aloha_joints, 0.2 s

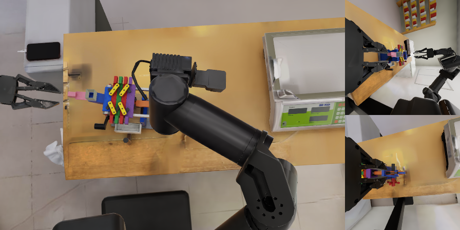R joints -146 -37 123 -105 124 -60 -70, 443 -190 253, 0 5 -100, -99 13 0, 24. L joints -84 62 -84 -82 65 -6 -76, 477 161 215, -11 -93 -34, -98 16 -10, 28. Camera 206 -187 1113, 21 -1 -98, -6 -100 0
[-1.468, 1.081, -1.463, -1.433, 1.126, -0.098, -1.332, 0.27, -2.546, -0.638, 2.141, -1.835, 2.166, -1.056, -1.217, 0.23]

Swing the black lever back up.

[-1.394, 1.130, -1.481, -1.513, 1.087, -0.219, -1.276, 0.37, -2.546, -0.638, 2.141, -1.835, 2.166, -1.056, -1.217, 0.24]
